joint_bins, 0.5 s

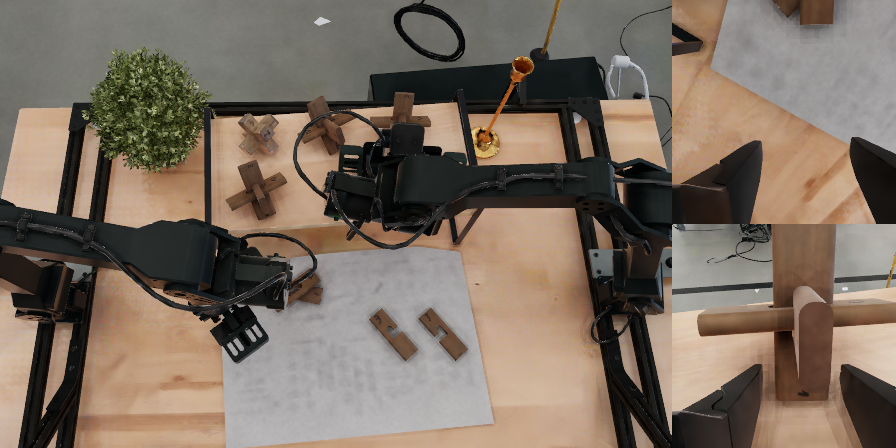R joints -9 115 92 -59 55 81, 209 -87 164, 83 -7 -55, -8 -100 0, 41. L joints -5 94 75 -72 0 -41, -34 179 128, 0 2 -100, -81 -59 -1, 45. Camera -201 26 926, 35 -2 -94, -2 -100 1

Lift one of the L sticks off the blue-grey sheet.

135 129 136 111 129 140 137 128 128 128 128 128 128 148
